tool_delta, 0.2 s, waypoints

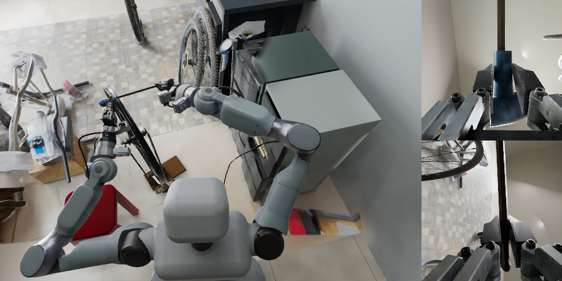R -249 736 758, -76 28 59, -12 -95 28, 10. L -422 734 672, -2 -25 97, -10 96 24, 20. Camera 1574, -2 84 54, 100 2 0

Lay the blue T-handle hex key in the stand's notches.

R502501500500500500490 L500500500500500500531
